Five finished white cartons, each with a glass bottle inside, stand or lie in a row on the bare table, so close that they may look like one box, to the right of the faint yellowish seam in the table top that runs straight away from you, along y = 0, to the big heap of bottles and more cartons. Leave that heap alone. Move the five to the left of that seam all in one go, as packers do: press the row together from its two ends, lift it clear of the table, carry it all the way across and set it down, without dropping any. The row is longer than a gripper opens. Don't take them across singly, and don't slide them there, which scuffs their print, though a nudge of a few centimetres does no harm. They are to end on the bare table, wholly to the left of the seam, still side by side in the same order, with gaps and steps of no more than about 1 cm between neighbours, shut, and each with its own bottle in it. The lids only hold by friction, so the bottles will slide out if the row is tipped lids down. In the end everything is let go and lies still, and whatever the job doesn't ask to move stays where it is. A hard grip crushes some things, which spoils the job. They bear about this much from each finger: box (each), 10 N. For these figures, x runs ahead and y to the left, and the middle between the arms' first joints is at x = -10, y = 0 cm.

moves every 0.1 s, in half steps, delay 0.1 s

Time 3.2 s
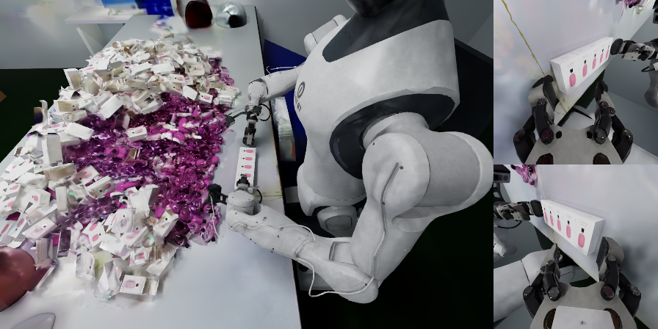C552 R503680418485565425496575566071e587611471 L497680365503565576511425565071e564630276

R494504484 L502506516
R496500486 L500500514
R496498486 L500498514
R496498490 L500498510
R496498490 L502500510
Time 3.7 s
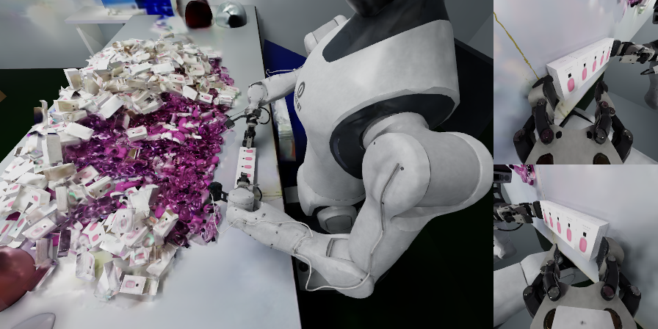C552 R503681415485565425496575566071e586612470 L498681368503565576511424565071e564631278

R496500494 L500500506
R498498494 L500500506
R498498496 L502498504
R498498496 L502498504
R498498496 L502498504
R498498496 L502498504
R498498496 L502498504
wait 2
R500496498 L502496502
R500492498 L502494502
R502484498 L504484502
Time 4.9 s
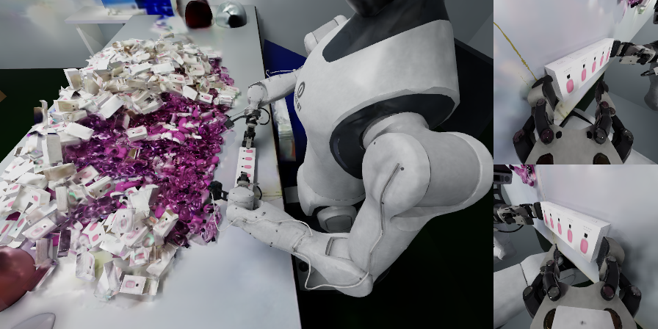C552 R502681414484565425496575566073e586613470 L498681369502566575511425565073e564631279

R506478498 L506478502
R514474496 L510472500
R518472496 L514470500
R520470496 L514468500
R518472496 L514470498
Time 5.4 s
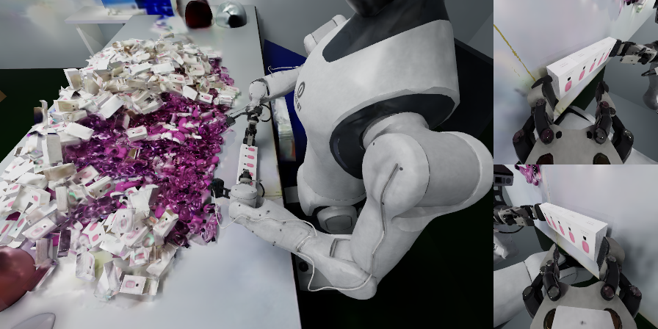C552 R504675414484565426496575566073e589610471 L500675369503566575511425565074e565631277

R516474494 L510472498
R514474496 L508472500
R508470496 L504470500
R504468496 L502466500e486494484
R504470496 L498468500e484494482
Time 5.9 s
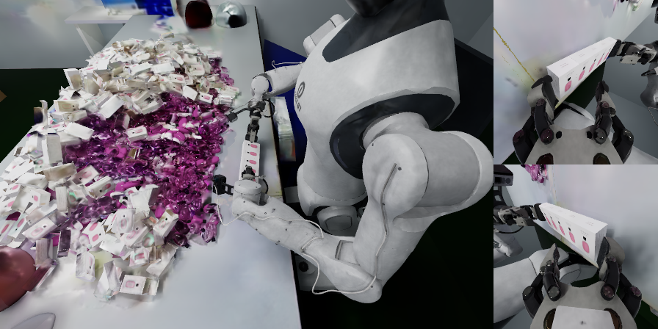C552 R506668414484565426496575566073e592607472 L502669369503566575510425565074e566630275

R504472498 L500470502
R504482498 L500480502
R502492498 L502488502
R504498498 L502494502
R504498498 L500496502
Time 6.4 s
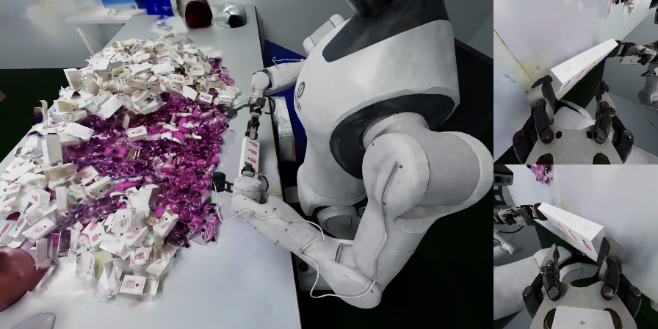C552 R506665413484565426496575566073e593606472 L502666369502566575511425565074e565629273

R504498498 L500496502
R502498498 L502496502
R502498498 L502496502
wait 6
R502498488 L502498492
R502498480 L502498482
R501496458 L499496462
R499496444 L499496446
R502494422 L498498426
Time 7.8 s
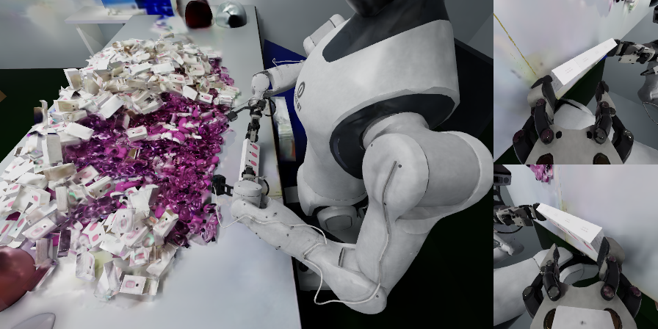C552 R507665409484565426497575566073e592607471 L502665364503565576511425565074e566628270

R500496408 L498500412e513470438
R502494400 L498500404e513464432
R502492400 L498500404
R500492402 L498500406
R500492402 L498500406
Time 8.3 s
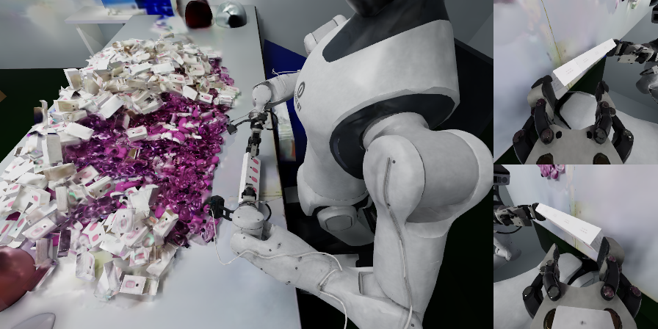C552 R507666385484566426497574567073e587615466 L502665340503565576512424564074e571620255

R500492400 L498500404
R500492400 L498502404e507452446
R500490400 L498502404e503446444
R500490400 L498502402
R500496400 L498506402
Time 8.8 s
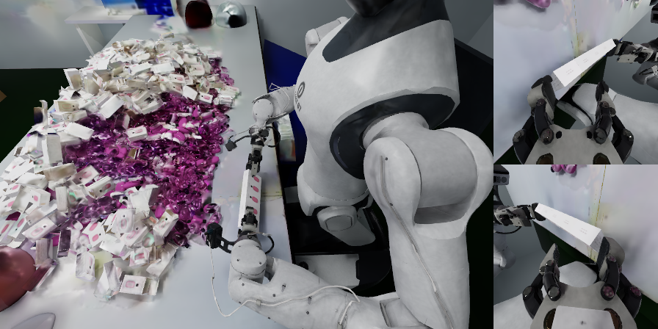C552 R507666364484566426497574567073e581625457 L503665320503565576512424564074e574610244

R500502400 L498510404
R502512414 L498516418e495462470
R501516428 L497520430e489464472
R503518450 L501522452
R501518466e499512466 L501520468
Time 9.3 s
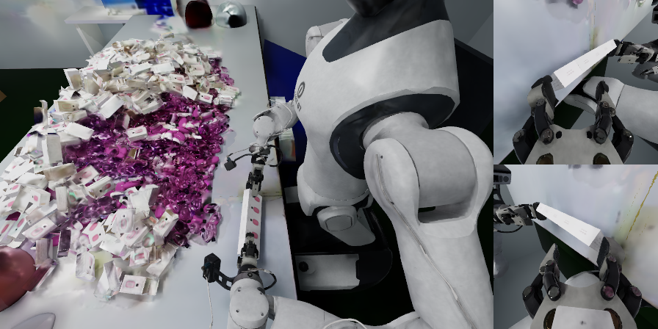C552 R507669343484565425496575566074e576633444 L502669298503565576511425565074e575602238

R498512484e502508478 L498510486
R502504492 L498502496e490492494
Le490492494
hold
L498496500
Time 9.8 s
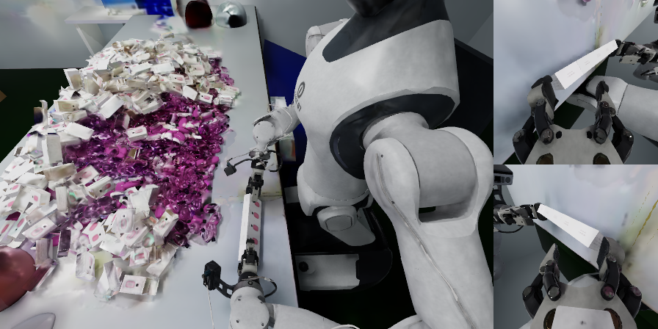C552 R507670341484565426496575566074e576634441 L503671297503565576511425565074e574601237

L498496500
L498496500
L498496500
L498496500
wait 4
R498506500 L494504502
R494512500 L492510502
R490514500 L490514502
R486512500 L488514502e478502500
R480510500 L482512502e472500499
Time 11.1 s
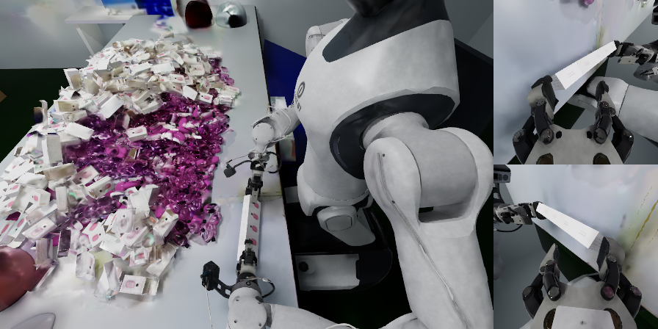C552 R506673341485565425496575566074e575634440 L500673297502565576511425565074e572602238

R476510500 L482514502
R476514502 L480518504
R476518502 L480520504
R478520502 L482522504
R480520502 L484524504e472508505
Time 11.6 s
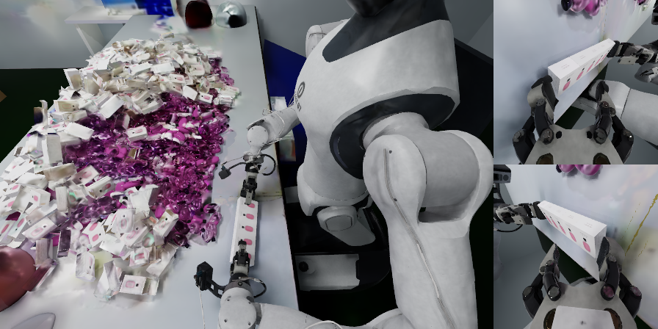C552 R501677342485565425496575566074e572635439 L496676297503565576511425565074e567604239

R486518502 L488520504e474502501
R488514500 L492516500
R492510500 L496512500
R494506500 L496510500
R496502500 L498506500
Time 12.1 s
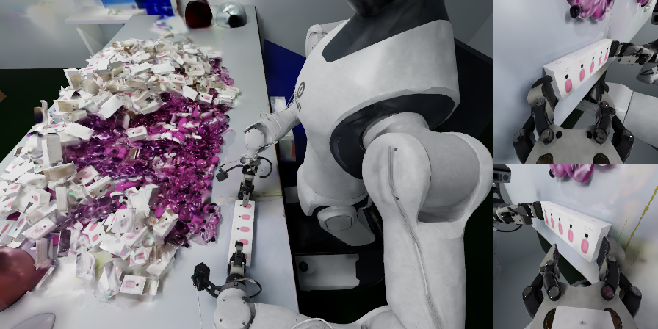C552 R499680342485565425496575566074e571636438 L494680297503565576511424565074e563606240

R496502500 Le492496498
Le492496498
hold
hold
hold
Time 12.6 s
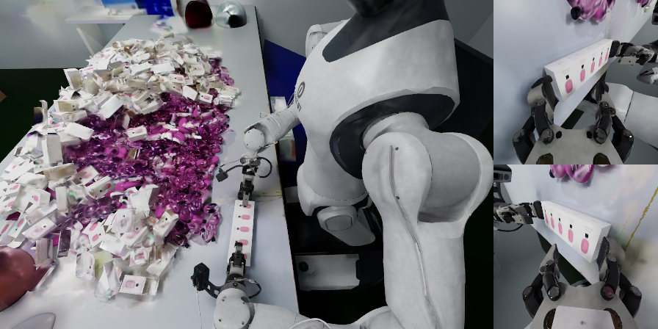C552 R499681342485565425496575566074e571636438 L493681297503565576512425565074e563605240

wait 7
R498500504 L502502496
R498500508 L500502492
R500500516 L500500484
R500498524 L498498476
R501486530 L497484470
R499476534 L495470466e494466478
R499458530 L495452466e497456470
